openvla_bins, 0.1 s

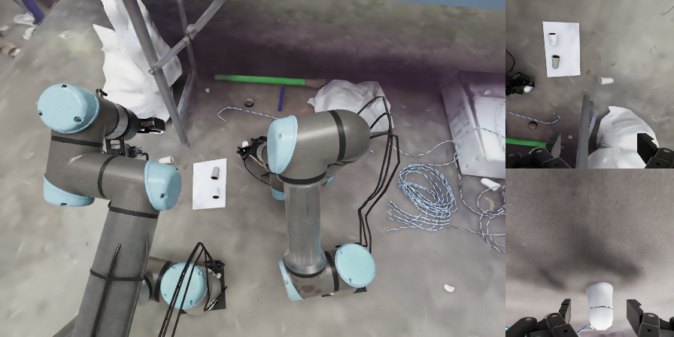R -29 -103 1164, -44 -23 87, -80 54 -26, 66. L -298 -103 720, -4 -3 100, -100 9 -4, 88. Camera 1007, -2 -47 -88

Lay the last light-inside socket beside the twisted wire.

128 128 129 128 128 128 191 128 128 128 128 128 128 255
